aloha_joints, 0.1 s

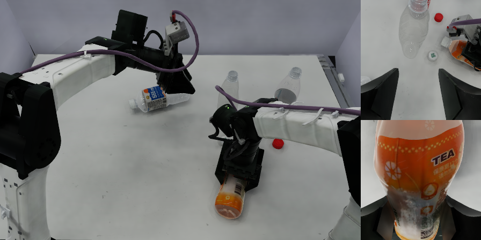R joints 35 99 61 -50 2 53, 215 -134 28, 4 -2 -100, -32 -95 1, 53. L joints -23 118 101 -21 56 23, 426 -17 198, 8 -94 -34, -98 -14 16, 57. Camera -115 4 709, 63 0 -78, 0 -100 0
[-0.401, 2.062, 1.769, -0.374, 0.984, 0.410, 0.62, 0.615, 1.735, 1.058, -0.880, 0.037, 0.920, 0.58]

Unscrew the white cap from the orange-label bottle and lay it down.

[-0.405, 2.044, 1.766, -0.402, 0.978, 0.412, 0.62, 0.615, 1.703, 1.104, -0.962, 0.037, 0.920, 0.14]
